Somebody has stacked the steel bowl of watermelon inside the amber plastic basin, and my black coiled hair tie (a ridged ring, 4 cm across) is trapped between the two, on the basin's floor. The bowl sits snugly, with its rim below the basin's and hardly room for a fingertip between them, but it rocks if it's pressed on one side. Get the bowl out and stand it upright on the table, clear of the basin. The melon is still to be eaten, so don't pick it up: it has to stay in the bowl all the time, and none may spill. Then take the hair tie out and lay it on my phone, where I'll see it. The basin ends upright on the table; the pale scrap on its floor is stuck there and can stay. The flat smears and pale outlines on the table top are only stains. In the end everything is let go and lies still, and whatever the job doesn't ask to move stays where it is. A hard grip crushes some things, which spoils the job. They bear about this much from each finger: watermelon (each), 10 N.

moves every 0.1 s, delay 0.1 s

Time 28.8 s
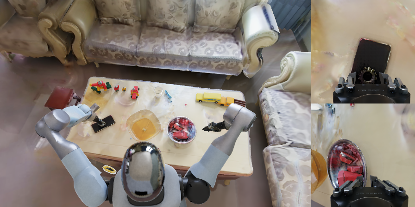C558 R584807380440579512576561478017e588670335 L397831405519596518572499431056e382685333

hold
hold
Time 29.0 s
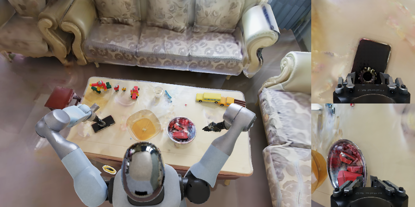C558 R584807380440579512576561478017e588670335 L397831405519596518572499431059e382685333

hold
L501478498
L502455495
L504445489
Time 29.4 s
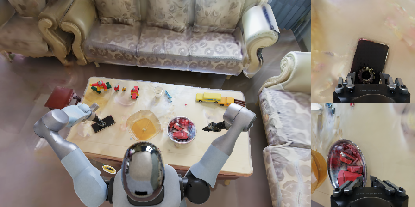C558 R584807380440579512576561478017e588670335 L398829404519597518572499431059e382684332

L507448480e484467460
L505471484e487483472
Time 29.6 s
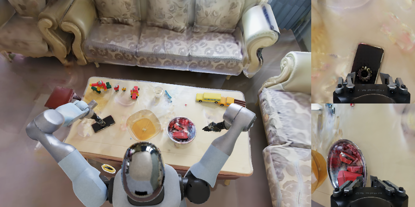C558 R584807380440579512576561478017e588670335 L398815402518597518572499431059e380674325

L505489497
L502500499
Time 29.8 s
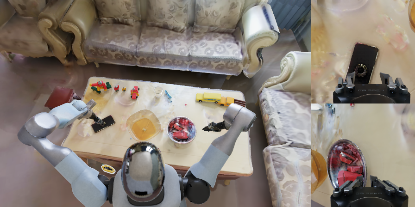C558 R584807380440579512576561478017e588670335 L399810399519596518572499431059e377671320

hold
hold
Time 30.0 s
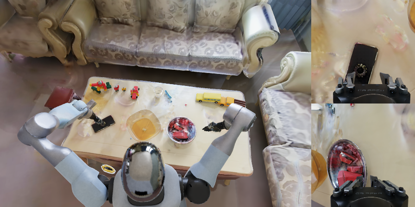C558 R584807380440579512576561478017e588670335 L399810399519596518572499431059e377671320

hold
hold
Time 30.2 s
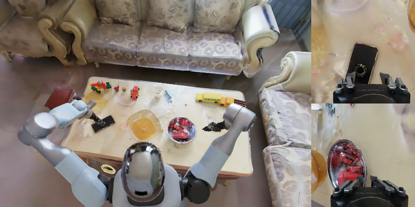C558 R584807380440579512576561478017e588670335 L399810399519596518572499431059e377671320

hold
hold
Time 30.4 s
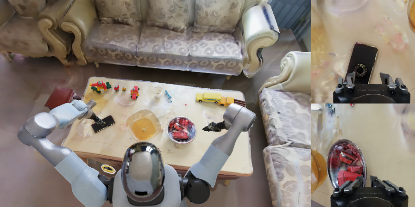C558 R584807380440579512576561478017e588670335 L399810399519596518572499431059e377671320

hold
hold
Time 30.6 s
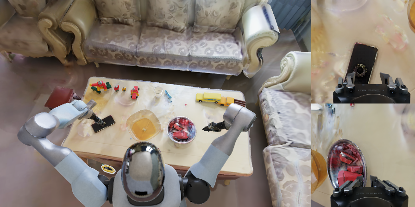C558 R584807380440579512576561478017e588670335 L399810399519596518572499431059e377671320

hold
hold
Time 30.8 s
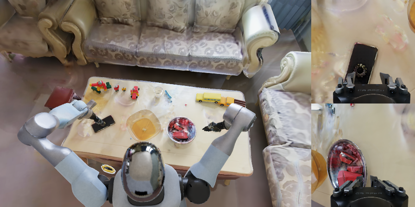C558 R584807380440579512576561478017e588670335 L399810399519596518572499431059e377671320

hold
hold
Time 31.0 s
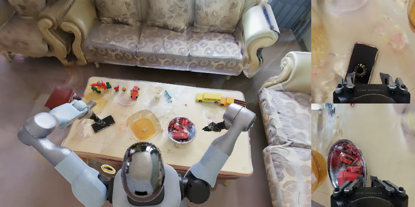C558 R584807380440579512576561478017e588670335 L399810399519596518572499431059e377671320

done
